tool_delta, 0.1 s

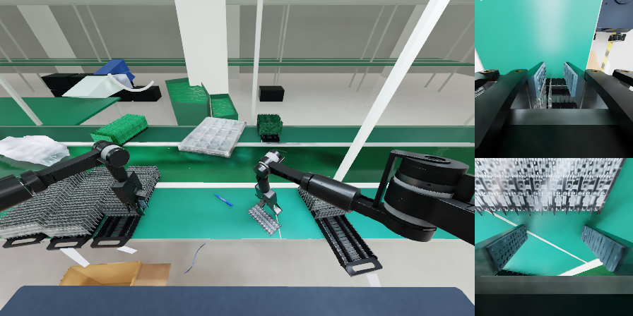R 168 743 496, 24 95 20, -63 -1 78, 82. L -436 656 427, 0 100 1, 2 1 -100, 30. Base. Camera 750, 0 63 77, 100 0 0

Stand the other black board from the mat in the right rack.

R502500500500500500502 L500500500500500500503 B500500500
